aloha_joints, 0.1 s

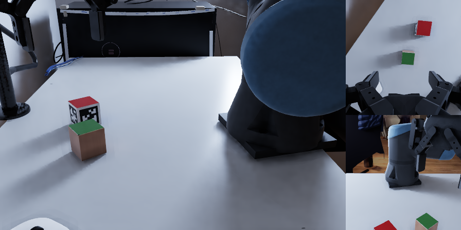R joints -208 -117 137 -110 -90 34, 307 -10 168, 0 0 -100, -88 -47 0, 85. Camera 280 412 248, -23 -88 -42, -97 26 0
[-3.630, -2.041, 2.392, -1.923, -1.566, 0.592, 1.00]

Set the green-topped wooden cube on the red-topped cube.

[-3.649, -1.965, 2.544, -2.152, -1.573, 0.655, 1.00]
